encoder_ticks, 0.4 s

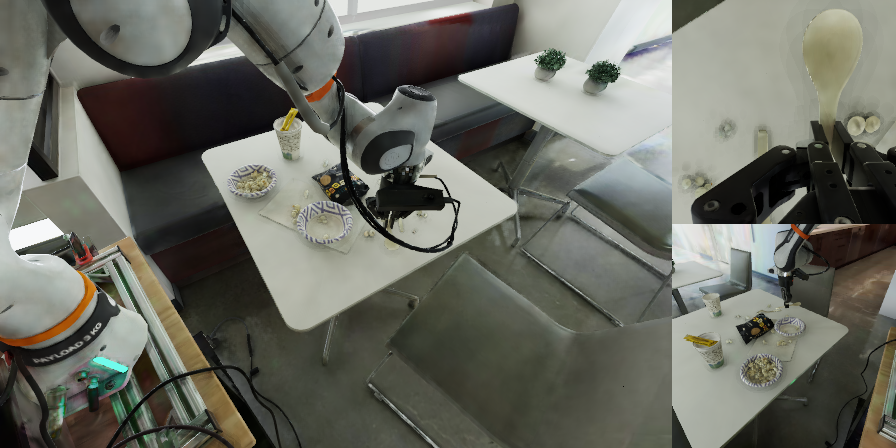R joints -16 39 4 -104 -5 144 -60, 627 -138 56, -1 0 -100, -77 64 0, 11. Camera 176 -430 646, 44 49 -75, 75 -67 1
1862,2493,2098,861,1996,3683,1362,11

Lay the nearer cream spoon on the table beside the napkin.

1859,2487,2101,855,1998,3684,1359,0
